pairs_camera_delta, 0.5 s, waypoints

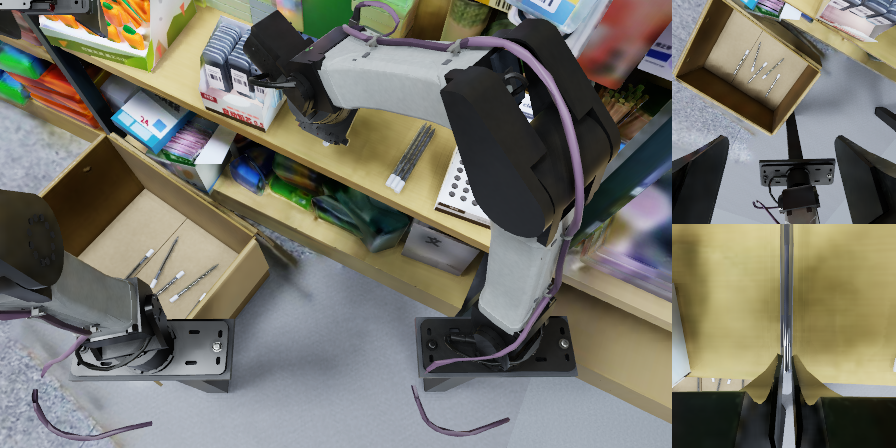R -3 -147 772, 21 -18 96, 88 46 -11, 7. L -285 -205 517, 1 -8 100, 100 0 -1, 87. Camera 1154, 1 -39 -92

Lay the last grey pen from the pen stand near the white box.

R: position x=-7 y=-3 z=+1 rotation rx=+0.6 ry=+0.0 rz=+0.5 grip=-7 | L: position x=+0 y=+0 z=+0
